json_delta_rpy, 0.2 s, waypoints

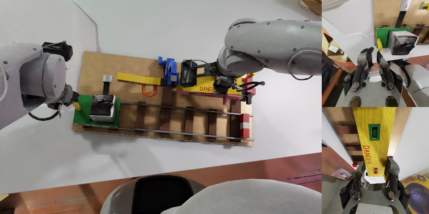R 404 -83 143, 0 -9 -100, 100 -10 1, 57. L 342 349 163, 7 -1 -100, -11 -99 1, 8. Camera 155 195 868, 23 -14 -96, -3 -99 14

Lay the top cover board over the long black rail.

{"right": {"position": {"x": -0.2, "y": 0.1, "z": 0.1}, "rotation": {"roll": 0.1, "pitch": 0.0, "yaw": -0.1}, "grip": 0.13}, "left": {"position": {"x": 1.8, "y": 9.7, "z": -2.8}, "grip": 0.00}}
